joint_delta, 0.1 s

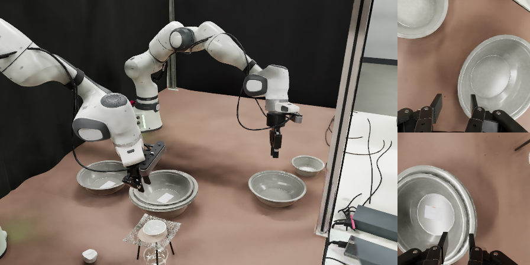R joints 33 -1 3 -142 25 150 20, 401 -198 162, 3 29 -96, -11 -95 -29, 32. L joints -10 47 -12 -76 -7 132 -34, 741 254 122, 10 -27 -96, 35 -89 29, 45. Camera 984 -1109 860, -35 83 -43, 92 39 0

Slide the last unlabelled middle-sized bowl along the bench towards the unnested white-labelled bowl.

R500500500500500500500499 L485547504524503525495499
